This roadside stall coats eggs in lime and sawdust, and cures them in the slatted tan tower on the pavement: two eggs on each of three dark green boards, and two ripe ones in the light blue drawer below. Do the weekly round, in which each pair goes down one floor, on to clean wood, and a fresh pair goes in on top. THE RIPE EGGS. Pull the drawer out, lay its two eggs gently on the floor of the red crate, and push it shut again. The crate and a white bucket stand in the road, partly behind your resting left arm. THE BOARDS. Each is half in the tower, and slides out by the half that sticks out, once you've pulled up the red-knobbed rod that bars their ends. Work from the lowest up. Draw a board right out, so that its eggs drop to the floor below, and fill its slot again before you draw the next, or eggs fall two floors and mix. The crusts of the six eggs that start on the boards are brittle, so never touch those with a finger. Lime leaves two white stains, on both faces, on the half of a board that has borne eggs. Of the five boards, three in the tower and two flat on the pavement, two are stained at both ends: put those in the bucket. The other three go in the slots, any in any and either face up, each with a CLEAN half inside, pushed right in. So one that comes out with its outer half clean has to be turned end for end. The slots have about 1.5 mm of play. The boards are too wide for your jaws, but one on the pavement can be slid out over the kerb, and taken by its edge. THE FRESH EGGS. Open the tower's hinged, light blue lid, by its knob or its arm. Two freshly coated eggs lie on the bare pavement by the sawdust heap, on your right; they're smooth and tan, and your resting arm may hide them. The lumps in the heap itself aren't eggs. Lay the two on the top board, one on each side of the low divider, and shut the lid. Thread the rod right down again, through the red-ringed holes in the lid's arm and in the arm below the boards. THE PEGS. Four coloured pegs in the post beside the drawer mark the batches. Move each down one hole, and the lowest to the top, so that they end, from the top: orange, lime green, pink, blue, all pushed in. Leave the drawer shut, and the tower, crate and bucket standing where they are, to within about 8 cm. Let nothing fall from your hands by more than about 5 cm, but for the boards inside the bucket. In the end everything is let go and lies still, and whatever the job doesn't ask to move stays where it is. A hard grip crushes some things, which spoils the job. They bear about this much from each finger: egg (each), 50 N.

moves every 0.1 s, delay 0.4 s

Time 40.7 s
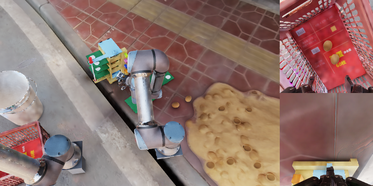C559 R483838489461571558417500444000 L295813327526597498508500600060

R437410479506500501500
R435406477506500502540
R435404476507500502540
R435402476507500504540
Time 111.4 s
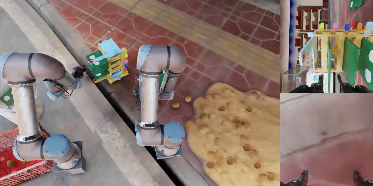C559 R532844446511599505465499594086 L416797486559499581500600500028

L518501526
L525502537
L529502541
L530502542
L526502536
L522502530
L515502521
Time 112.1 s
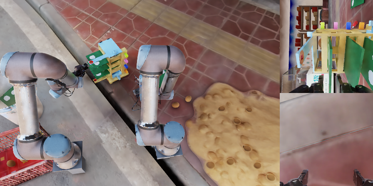C559 R532844446511599505465499594086 L419796491559499581501600501028

L509502513
L505502507
L502502504
L501502502499500500472
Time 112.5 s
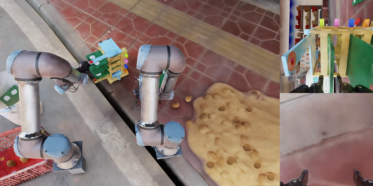C559 R532844446511599505465499594086 L425796500559499581501600501028

L500502501499500500472
L500501500499500500472
hold
L500500499500500500487
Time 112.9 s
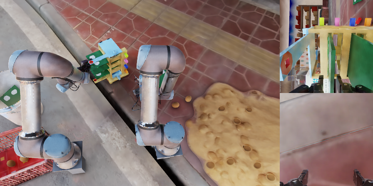C559 R532844446511599505465499594086 L427797502559499581501600500028

L500500499500500500493
L500499499500500500493
R509498512 L492499494500500500493
R517496524500500499500 L485499489
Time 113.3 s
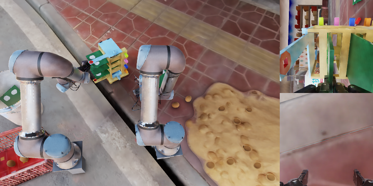C559 R532844446511599505465499594086 L427797502559500581500600500007

R534491547501499498500 L475499483
R548487566501499497500 L468499478
R560485580501498497500 L463498475
R567484588501497497500 L461498474
R571486593500496498500 L460498473
R574488594500494499500 L459498472
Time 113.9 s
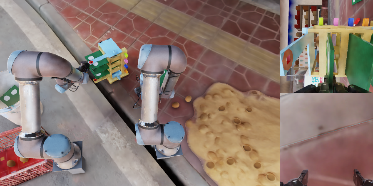C559 R536843451511599505465499594086 L424797500559500581500600499007

R575492595499493500500 L459498472
R575495595499491501500 L458498471
R575499595498489502500 L459488472497500506493
R576502594498488502500 L459478472494500510493
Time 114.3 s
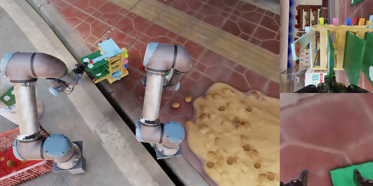C559 R550840472513599506462499593086 L415797494559500581501600499008

R576505591498487502500 L458462472488500519493
R558505567499490502500 L466460476488500519493
R557506564499489502500 L464447476484500525493
R540505544499492501500 L472453480486501521493
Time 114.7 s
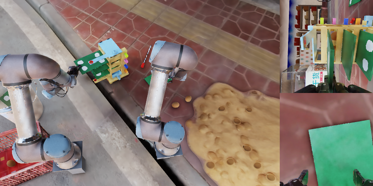C559 R568839495513599506456500590086 L405797488559502581499600498007

R535504537499493500500 L468445477482501526493
R524503524500496500500 L473454480485501522493
R523503522500496500500 L466443475481501528493
R516502515 L465442475480500529493
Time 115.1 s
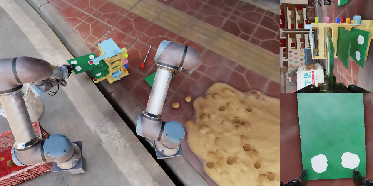C559 R584840513510599506448500585086 L396788482557519580483598488007

R511502511 L464441474479499530493
R507501506 L454443472477490521493
R503501503 L446445471475481513493
R502501502 L431446467475469506493
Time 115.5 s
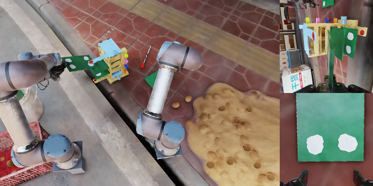C559 R591840520510599506444501583086 L389777477551541575464590475007

L418447463475460502493
L409448458476454501493
L403450454478451501493
L400452449480450502493
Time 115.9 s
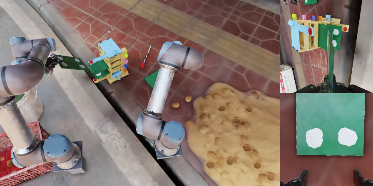C559 R593841522510599506443501582086 L379764471536564568451575456007

L399455446482449503493
L399459442483448505493
L399462439484448506493
L399469437484446507493
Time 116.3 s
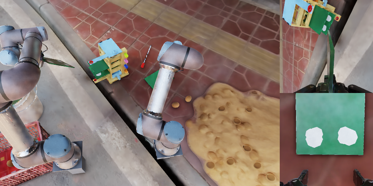C559 R593841523510599506443501582086 L358752462511578562471562427007

L400476437483445508493
L407492444483447508493
L415504451484449509493
L430523465484454508493
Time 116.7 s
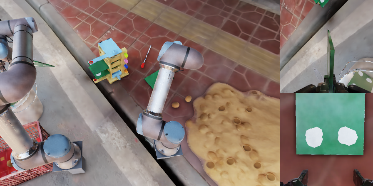C559 R593841523510599506443501582086 L334742449485586548504549413007

L442539478485459508493
L458557488488470506493
L469570494492480504493
L477582497495488503493
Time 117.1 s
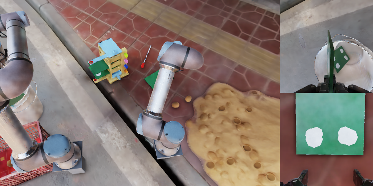C559 R593841523510599506443501582086 L311740435463590523540538417007

L482591499498494502493
L484597498499497501493
L485600498
L486600498
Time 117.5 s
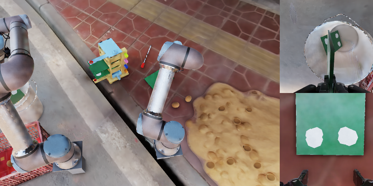C559 R593841523510599506443501582086 L300751431454589502560532427007

L486600498
L488585499
L490571499
L493549499
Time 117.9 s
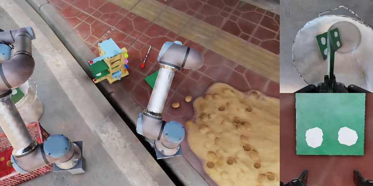C559 R593841523510599506443501582086 L296774431453588499562532429007

L496531499
L498517499
L499509499
L500505499
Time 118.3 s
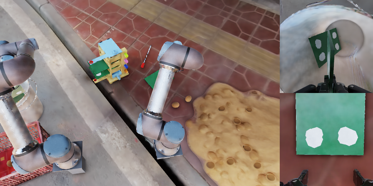C559 R593841523510599506443501582086 L293795431453588499562532429007

L500503500
hold
hold
hold
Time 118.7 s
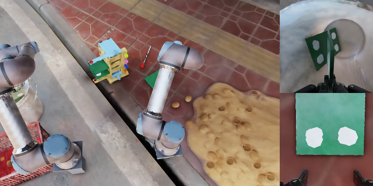C559 R593841523510599506443501582086 L292800431453588499562532429007

hold
hold
hold
R497507498 L500499500500500500533
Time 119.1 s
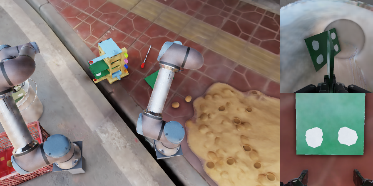C559 R593841523510599506443501582086 L292801431453588499562532429007

R495515495 L500499500500500500533
R494520495 L500486500500500500533
R494526494 L500473500500500500533
R496523495 L500450500500500500521
R497520497 L499430500500500500505
R498514497 L499431500
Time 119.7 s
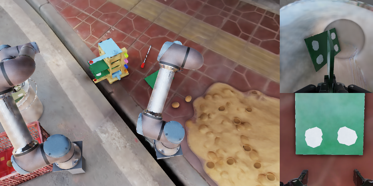C559 R593842523510599507443500582086 L292801431453589499562532429013

R499510498 L500437500
R499507498 L500456500
R500505499 L500472500
R500503499 L500484500
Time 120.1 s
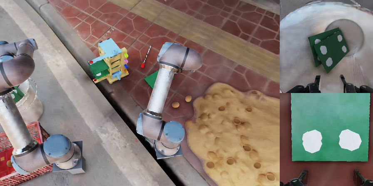C559 R592846522510599506443500582086 L292791431454589499563532429040

R500503499 L500492500
R500502499 L500496500
hold
hold
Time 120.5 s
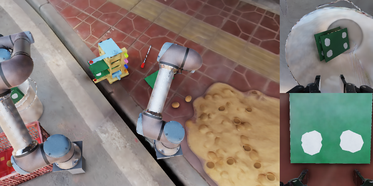C559 R592848522510599506443500582086 L292779431454589498563531429040

L500502500
L500503500
L500503500
L500503500
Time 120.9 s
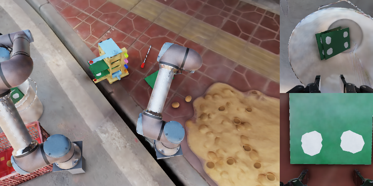C559 R592848521510599506443501582086 L292777431454589499563532429040

L500502500
hold
hold
hold
hold
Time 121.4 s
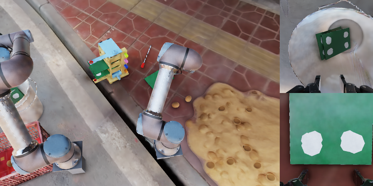C559 R592849521510599506443501582086 L292777431453588499562532429040

hold
hold
hold
L511495509503503501500
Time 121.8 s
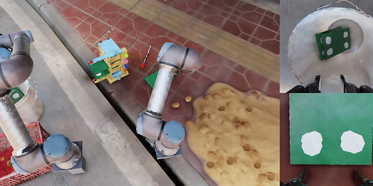C559 R592849521510599506443501582086 L292778431454589499562532429040

R499499500 L523491518506506502500
R497499498 L546488535512512504500
R494499496 L566486548517517506500
R489500493 L583492555521521507500
R485500490 L595498559524524507500
R480501486 L601510557525525506500
R476502483 L605519554525526505500
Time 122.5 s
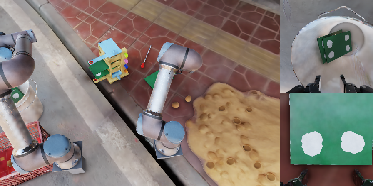C559 R592849521510599506443501582086 L297777435452588505559536427040

R470502479 L606530547524526503500
R466504476 L606538542523526502500
R459505471 L605547535522526501500
R500500500 L500500500500500500500
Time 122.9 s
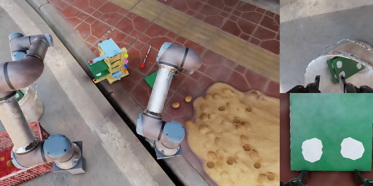C559 R588849519510599506443501582086 L318776449451582529543552426040

R500500500 L500500500500500500500
R507500505 L480490493496495500500
R508500505 L482490494496495500500
R505501503 L489494496498497500500
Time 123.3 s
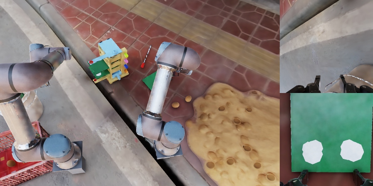C559 R583848515510599507443500582087 L342785459458573554526567430040

R502501501 L495497498
L497499499
hold
hold
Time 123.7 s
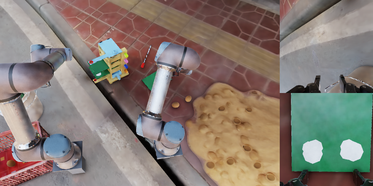C559 R584848516510599506443501582086 L341784459458574552527566430040

hold
hold
hold
hold
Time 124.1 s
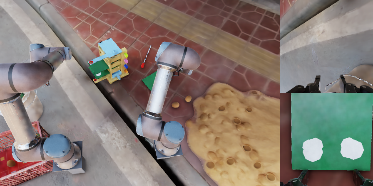C559 R584848516510599506443501582086 L340784459457574552528565430040

R501500502499500501500
R503499504498501503500
R505500505498501504500
R507501505497501505500
R506503504498501504500
R504504503
R503503502
R502502501
R501501501
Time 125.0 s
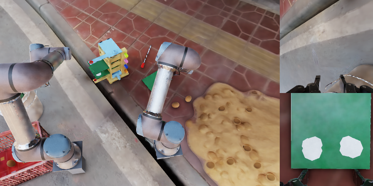C559 R585848517507600504443500582086 L340784459457574552528565430040

hold
hold
hold
hold
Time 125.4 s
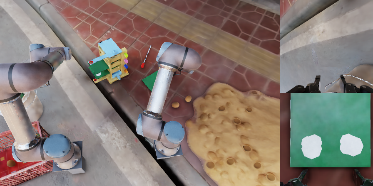C559 R585849517505600503443500582086 L340784459457574552528565430040

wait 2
R500500499 L511509502502503499488
R499501499 L523518503504506499488
R496501497 L544535505508512497488
R494501495 L563549506511516496490
R489501492 L577560504513520495500
R484501490 L586567502514523495500
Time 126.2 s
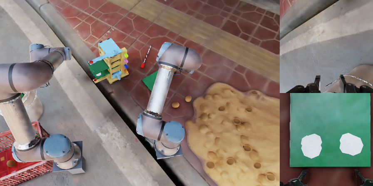C559 R586849517505600503443500582086 L341784459457574552527565430040

R479501486 L591569497515525495500
R475501483 L594570492516526495500
R469502479 L597568487516527494500
R465502476 L599565482517528494500
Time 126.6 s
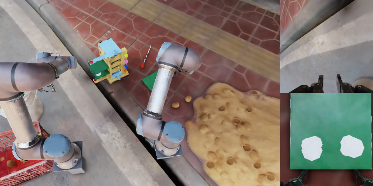C559 R585850516505600503444500583086 L354795460466571562521570432028

R461503473 L601560477518529494500
R459503472 L602556473519530494500
R500500500 L500500500500500500500
R500500500 L500500500500500500500
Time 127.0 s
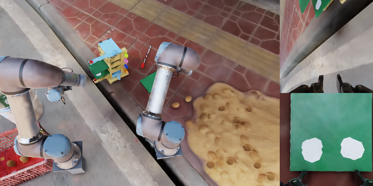C559 R579850512505600503444500583087 L376812459484563576511578438028

R512499508 L479489505496494501500
R512499508 L477487506496493501500
R508500505 L485490505498495501500
R505500503 L491494503
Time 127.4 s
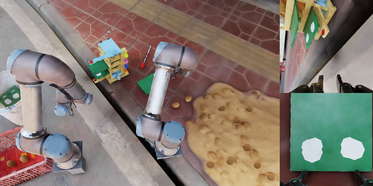C559 R574851509505600503443500582086 L397825455504553585502585447028

R502500502 L495496502
L497497502
L499498502
hold
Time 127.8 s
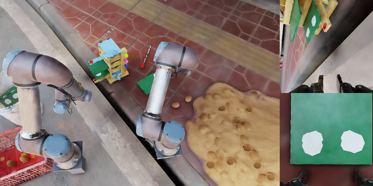C559 R576850510505600503443500582086 L392823455499556583504583444028

hold
hold
hold
hold
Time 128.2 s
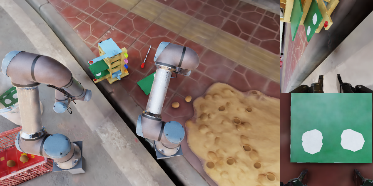C559 R577850511505600503443500582086 L391822456498556583504583444028

hold
hold
hold
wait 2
R499499499 L511505495502504499500
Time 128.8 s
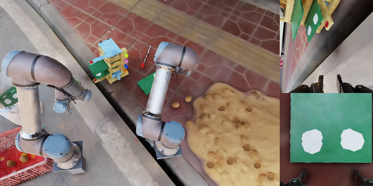C559 R577850511505600503443500582086 L391822456498555583504583445028

R499498499 L522510492504507498500
R496498497 L545518484509514496500
R493498495 L564525477513520495500
R489499493 L580528469517526493500
R485499491 L590529463519529493500
R480499488 L595527459521531492500
R476500485 L598524457522532492500
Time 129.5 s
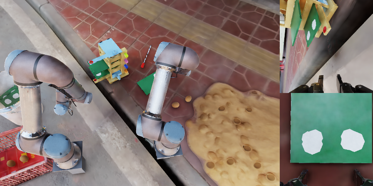C559 R576850510505600503444500583086 L397824455504553585503585447028

R472500482 L599521455524533491500
R469500480 L600519454526533490500
R467500478 L596515453528532489500
R466500477 L592513452529531488500
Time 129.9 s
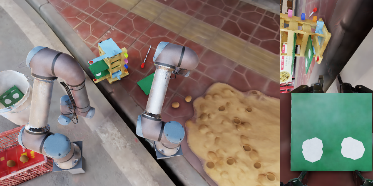C559 R573851508505600503444500583086 L417832447526538588497592461028

R466500477 L575508458525525489500
R466501477 L560505465521520490500
R466501477 L539503475515513493500
R465501476 L523501485509508495500
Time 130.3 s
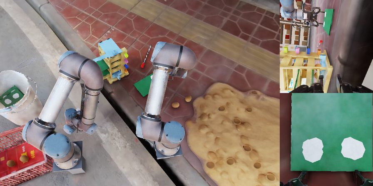C559 R566851503505600503444500583086 L441837437552517583497598482028

R465501476 L512500492505504497500
R465501476 L506500497503502498500
R465501476 L503500499
R465500477
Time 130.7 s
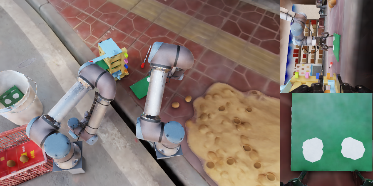C559 R557852497505600503444500583086 L457839428567498574504600500028

R465500477
R465500477
R466501477
R466501477
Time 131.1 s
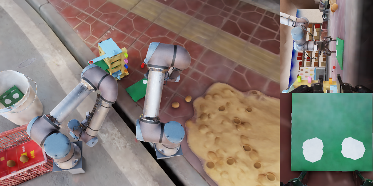C559 R549853491505600503444500583086 L459839426569494572506600503028

R466501477
R465501476
R465501476
R465501476
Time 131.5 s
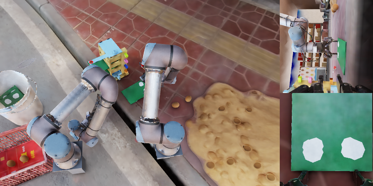C559 R540853486505600503444500583086 L459839426569493572506600504028

R465501477
R466501478
R468500479
R470500480
